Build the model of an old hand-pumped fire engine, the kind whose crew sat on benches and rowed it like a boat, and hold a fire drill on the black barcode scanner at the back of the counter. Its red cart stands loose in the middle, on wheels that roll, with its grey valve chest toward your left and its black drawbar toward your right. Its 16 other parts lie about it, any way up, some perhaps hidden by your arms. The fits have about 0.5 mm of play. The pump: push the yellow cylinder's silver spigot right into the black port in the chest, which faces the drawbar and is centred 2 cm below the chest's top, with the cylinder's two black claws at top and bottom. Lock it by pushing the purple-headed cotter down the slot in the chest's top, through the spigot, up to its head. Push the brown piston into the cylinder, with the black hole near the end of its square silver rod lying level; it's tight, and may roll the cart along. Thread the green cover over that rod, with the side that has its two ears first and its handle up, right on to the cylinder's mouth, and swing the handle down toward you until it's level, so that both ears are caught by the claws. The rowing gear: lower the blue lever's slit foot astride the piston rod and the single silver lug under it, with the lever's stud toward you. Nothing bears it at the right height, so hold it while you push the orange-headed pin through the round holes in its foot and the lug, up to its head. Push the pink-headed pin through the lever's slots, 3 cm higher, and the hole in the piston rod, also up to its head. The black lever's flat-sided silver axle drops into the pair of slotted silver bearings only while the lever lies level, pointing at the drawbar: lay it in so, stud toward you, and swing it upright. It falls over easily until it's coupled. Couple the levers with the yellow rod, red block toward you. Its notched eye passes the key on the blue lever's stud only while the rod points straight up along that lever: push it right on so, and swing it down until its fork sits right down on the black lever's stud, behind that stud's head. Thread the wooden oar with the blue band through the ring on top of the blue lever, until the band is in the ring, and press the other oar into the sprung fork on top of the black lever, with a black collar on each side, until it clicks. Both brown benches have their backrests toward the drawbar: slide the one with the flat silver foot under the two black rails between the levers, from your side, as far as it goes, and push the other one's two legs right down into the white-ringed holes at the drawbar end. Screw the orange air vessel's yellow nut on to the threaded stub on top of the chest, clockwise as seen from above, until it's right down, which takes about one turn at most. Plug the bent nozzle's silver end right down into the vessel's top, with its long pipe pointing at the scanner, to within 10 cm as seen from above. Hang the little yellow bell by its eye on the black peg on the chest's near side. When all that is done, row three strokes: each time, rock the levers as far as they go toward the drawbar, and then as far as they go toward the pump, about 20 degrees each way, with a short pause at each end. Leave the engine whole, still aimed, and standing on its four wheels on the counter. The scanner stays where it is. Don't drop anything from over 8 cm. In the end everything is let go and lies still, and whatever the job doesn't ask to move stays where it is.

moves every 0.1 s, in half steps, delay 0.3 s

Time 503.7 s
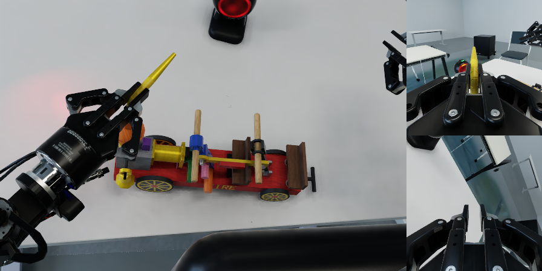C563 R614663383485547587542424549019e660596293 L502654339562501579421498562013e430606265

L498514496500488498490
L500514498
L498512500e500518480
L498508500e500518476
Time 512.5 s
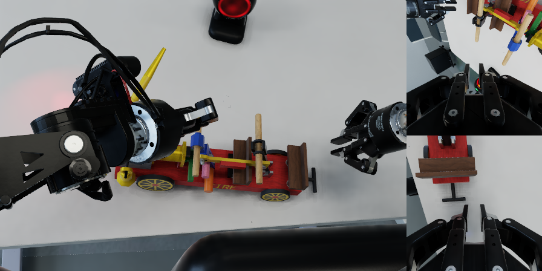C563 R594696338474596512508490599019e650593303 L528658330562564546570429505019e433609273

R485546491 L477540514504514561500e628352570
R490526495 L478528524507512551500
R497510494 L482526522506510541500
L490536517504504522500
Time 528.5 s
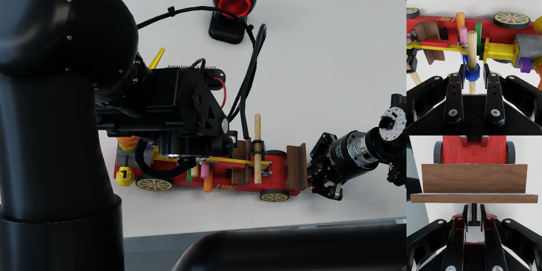C563 R587716331474597501504500600019e640605313 L525684332516593532599485496031e483571301

R516448524508504501500 L483414512507480493500e480442438
R522446538514506501500 L478398520511472489500e479436424
R525444549520508502500 L475384526517466488500
R532440565530514501500 L469384529520462484500
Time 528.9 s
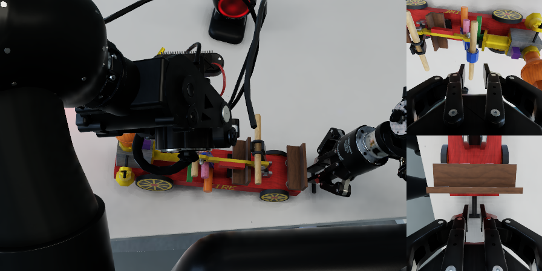C563 R588710331474597501504500600019e642601312 L523673331516593535598483502031e479564295

R533438571536516501500 L467388531520460482500
R535438572540518504500 L454400536518458478500e459480424
R537438572542520504500 L446410543520460476500e458490432
R538440568542520504500e528486464 L433428552520460476500
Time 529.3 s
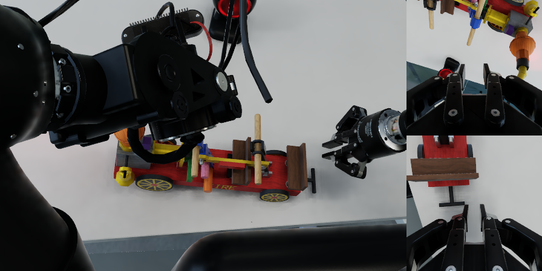C563 R594698342474595519511483598019e649594305 L517650336513587547592472527031e471553278

R536442566542518504500e521492470 L425446553521460474500
R534442564542518506500 L416470556519458470500
R534442564541518508500 L414486558519460468500
R536446560538516506500 L410510556519462468500
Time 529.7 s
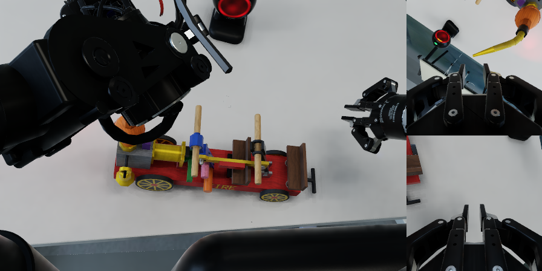C563 R601686357476583550524455586019e655592298 L504635344510578561575454547031e462552266

R536446562538516506500 L408526554519464468500
R533452559532512505500 L413552548515466467500
R531458553524510504500 L417570546515466465500
R528462545518508504500 L429592533513470467500
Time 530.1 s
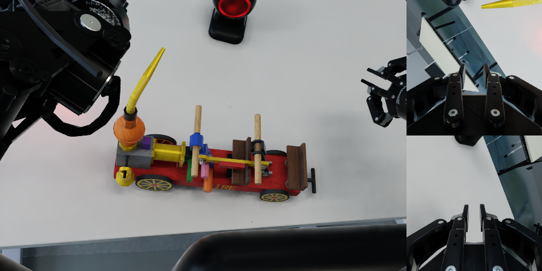C563 R607673370481563575536433565019e658593294 L487632357508565575548432555031e451559265

R524466538514506503500 L435606526511472471500
R514482521508504501500 L448608515506478476500
R505492509 L459604510504482480500
Re507510493 L471588507503488486500e500554546
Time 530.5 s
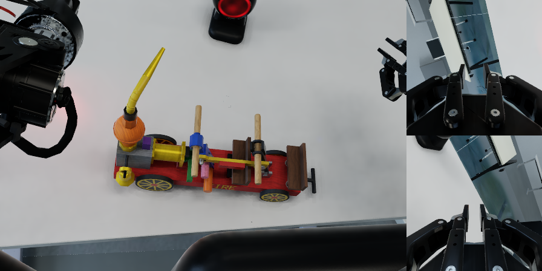C563 R613665381484549586542425551019e659594294 L473643367505552585518416551031e444571272

Re507512493 L476576504501492490500
R506506497 L488544501
R506506497 L494520497
hold
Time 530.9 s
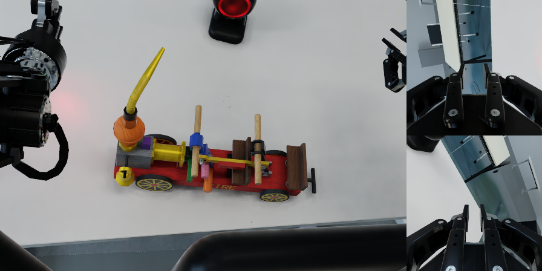C563 R613662383484546587542423548019e659595293 L466658370502547588502412547031e442581281

R500496502
hold
hold
hold
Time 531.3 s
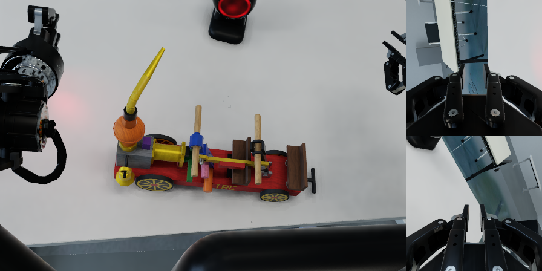C563 R614663383485547587542424549019e660595293 L465663370501547588500412547031e442584283

hold
hold
hold
hold
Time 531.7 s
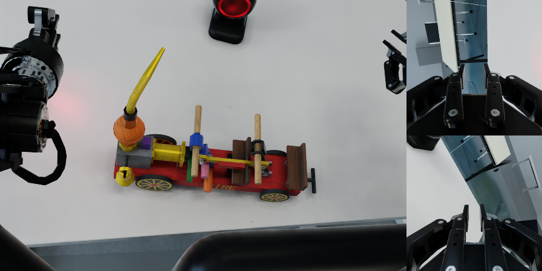C563 R614663383485547587543424549019e660595293 L465663370501547588500412547031e442584283

hold
hold
hold
hold
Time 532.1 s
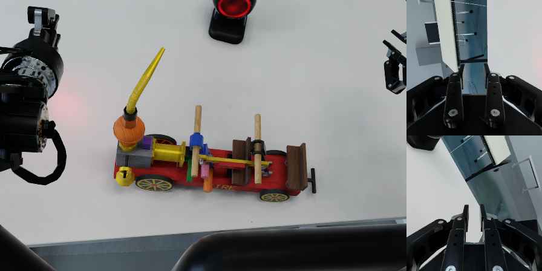C563 R614663383485547587543424549019e660595293 L465663370501547588499412547031e442585283

hold
hold
hold
hold
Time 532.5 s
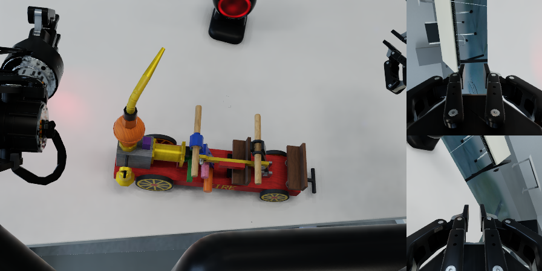C563 R614663383485547587542424549019e660595293 L465663370501547588499412547031e442585283

done
